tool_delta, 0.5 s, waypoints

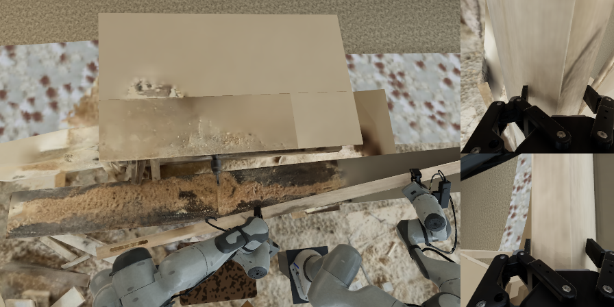R 858 1364 217, 28 74 61, 17 59 -79, 79. L 146 1361 50, 12 77 62, -18 -60 78, 79. Camera 1489, 1 97 24, 100 -1 0

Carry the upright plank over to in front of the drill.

R537493512475499488508 L509508491528500492508
